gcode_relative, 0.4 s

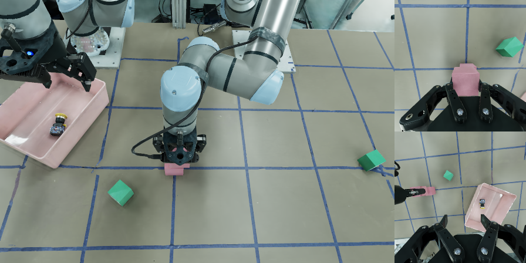R 482 -241 323, -4 1 -100, -8 -100 0, 87. L 554 12 117, 0 -1 -100, 1 -100 1, 58. Camera 865 17 797, -49 6 -87, 2 100 6

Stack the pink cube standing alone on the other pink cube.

T1 G91 G1 X0.0 Y0.0 Z0.0 A0.0 B0.0 C0.0 S87.2
T2 G91 G1 X0.0 Y1.8 Z0.6 A0.1 B0.0 C0.0 S18.7
